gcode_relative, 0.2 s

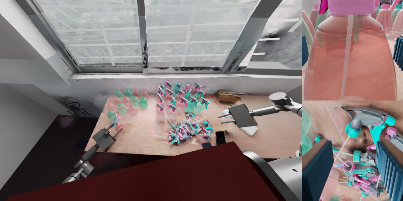R 242 -624 127, 25 45 -86, -96 3 -27, 38. L 368 201 93, 66 -76 1, -75 -66 0, 74. Base. Head -11 51. Camera 60 -15 754, 61 -12 -78, -20 -98 0

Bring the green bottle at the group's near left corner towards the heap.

T1 G91 G1 X0.0 Y0.0 Z0.0 A0.0 B0.0 C0.0 S38.3
T2 G91 G1 X-7.4 Y8.6 Z11.9 A-0.1 B-0.3 C-0.1 S74.0
M100 (base) 0.1 0.0 -0.1
